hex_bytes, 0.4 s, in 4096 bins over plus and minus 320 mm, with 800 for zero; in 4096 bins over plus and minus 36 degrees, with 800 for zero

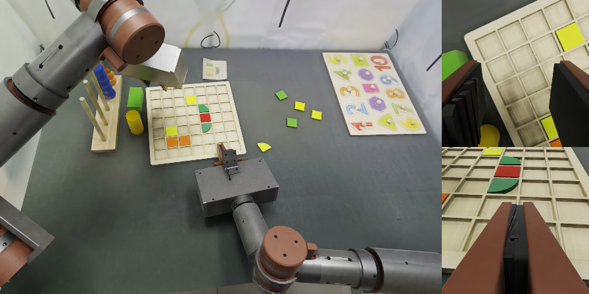R 49 535 269, -23 37 90, 97 0 25, 0. L -96 455 392, 9 93 36, 97 0 -25, 32. Camera 564, 8 88 46, 100 -9 0

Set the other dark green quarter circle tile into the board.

8367FC7EF8007FA802FFF7FE7FF7FF800800800917
